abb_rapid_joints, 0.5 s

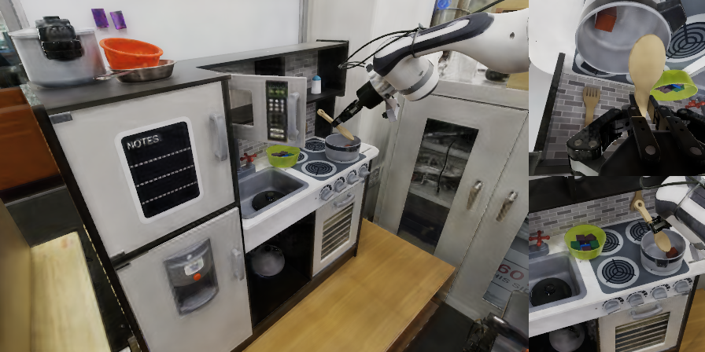R joints -58 54 40 -74 10 145 -68, 777 -360 131, 66 25 -71, -36 93 0, 19. Camera 234 444 468, 66 -57 -50, -67 -74 -4
MoveAbsJ [-58.4,54.5,40.4,-74.2,9.8,144.8,-68.0], vmax, fine, tool0;
g_MoveTo 18.9;

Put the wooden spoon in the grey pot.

MoveAbsJ [-58.8,55.3,40.9,-73.0,10.3,144.8,-68.5], vmax, fine, tool0;
g_MoveTo 0.0;
